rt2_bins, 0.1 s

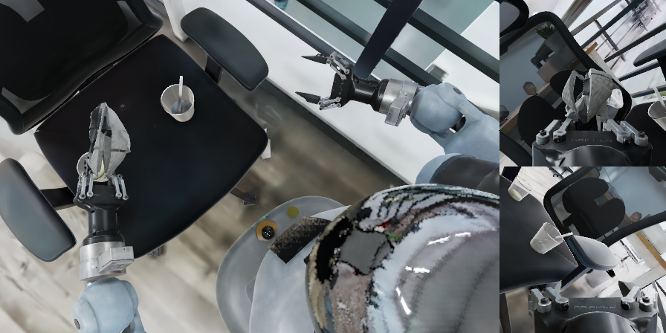R 355 -270 643, 86 45 -26, 47 -47 75, 84. L 464 173 718, 87 -48 -12, -43 -62 -66, 28. Camera 138 57 1385, 16 -13 -98, -63 -78 0

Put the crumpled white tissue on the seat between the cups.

0 126 123 119 134 133 121 46 129 140 127 119 136 134 199
